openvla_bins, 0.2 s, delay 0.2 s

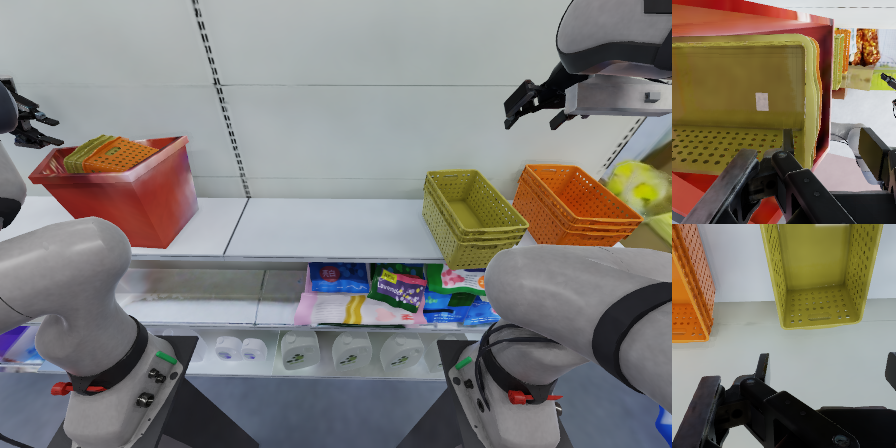R 394 -199 569, 1 32 95, -100 -2 2, 88. L -725 -235 717, 93 29 24, 38 -71 -60, 54. Camera 638, -1 -73 -69

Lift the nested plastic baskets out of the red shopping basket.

128 128 128 128 128 128 255 146 134 132 128 129 127 157
